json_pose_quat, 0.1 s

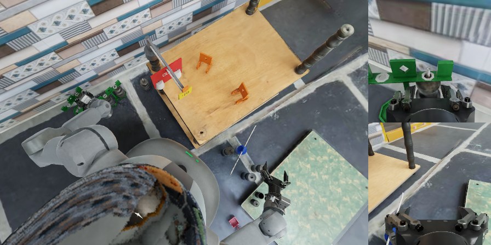R 427 -328 240, 79 23 -57, 26 -97 -2, 97. L 20 762 92, -14 81 -57, 99 17 0, 51. Camera 128 8 1257, 16 14 -98, 67 -75 0
{"right": {"position": [0.427, -0.328, 0.240], "rotation": [0.071, -0.878, -0.112, -0.460], "gripper": 0.097}, "left": {"position": [0.020, 0.762, 0.092], "rotation": [0.356, -0.569, -0.677, -0.301], "gripper": 0.051}}

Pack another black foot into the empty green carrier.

{"left": {"position": [0.018, 0.762, 0.090], "rotation": [0.357, -0.566, -0.680, -0.300], "gripper": 0.066}}
